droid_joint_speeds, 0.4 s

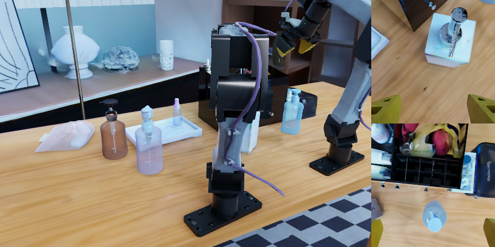R joints -13 77 98 -82 -6 -12, 277 -279 304, 49 -2 -87, 0 -100 2, 93. L joints -36 62 61 -57 8 13, 203 50 202, 34 -43 -83, -79 -62 0, 58. Camera -445 618 503, 78 -48 -41, -53 -85 0

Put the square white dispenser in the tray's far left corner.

[0.00, 0.00, 0.00, 0.00, 0.00, 0.00, 0.00, -0.12, 0.09, -0.08, 0.21, 0.05, 0.09, 0.38]
